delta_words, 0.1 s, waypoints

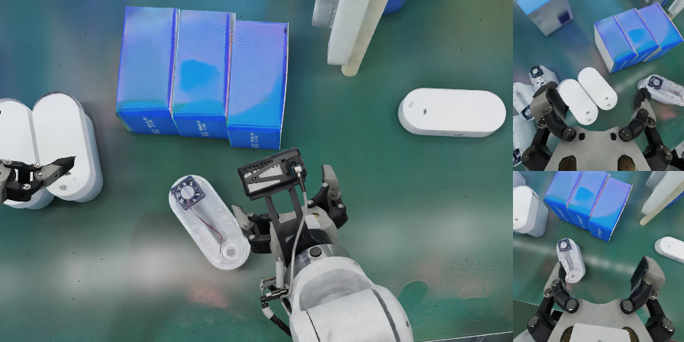R 31 723 127, -24 66 71, 94 -2 34, 120. L -295 715 194, 34 60 72, 90 0 -43, 120. Camera 913, 0 98 20, 100 0 0

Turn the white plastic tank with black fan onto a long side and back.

R left 57 down 21 near 12 tipnear 2 ccw 8 tipright 1
